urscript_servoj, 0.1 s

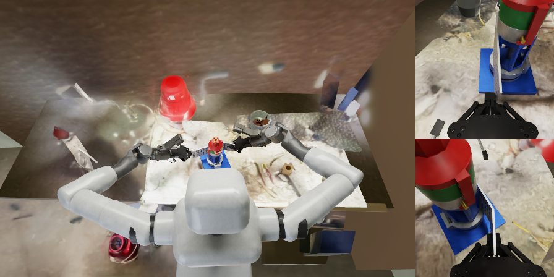R joints 87 59 -102 -98 60 20 36, 444 -103 110, 19 71 -68, 97 -25 0, 3. L joints -84 67 111 -104 -65 0 -30, 418 100 100, 27 -82 -50, -95 -31 -1, 0. Camera -124 25 1135, 52 -1 -86, -3 -100 -1
servoj([1.5117, 1.0289, -1.7854, -1.7077, 1.0501, 0.3523, 0.6352]) # right
rq_move(245) # right
servoj([-1.4585, 1.1621, 1.9356, -1.8149, -1.1308, 0.0007, -0.5151]) # left
rq_move(255) # left

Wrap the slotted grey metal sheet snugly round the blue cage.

rq_move(255) # right
servoj([-1.4491, 1.1910, 1.9483, -1.9030, -1.1147, 0.0139, -0.4607]) # left
